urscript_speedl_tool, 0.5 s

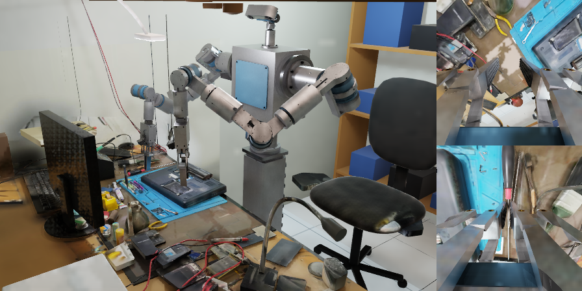R -339 751 1757, -8 100 -6, -64 0 77, 7. L -117 584 1264, 1 100 7, 4 -8 100, 43. Camera 773, 0 34 94, 100 0 0

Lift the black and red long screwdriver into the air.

speedl(in_tool([0.012, -0.049, -0.095, 0.02, 0.00, -0.20]), a=5) # right
rq_move(255) # right
speedl(in_tool([0.000, 0.000, 0.000, 0.00, 0.00, 0.00]), a=5) # left
rq_move(136) # left
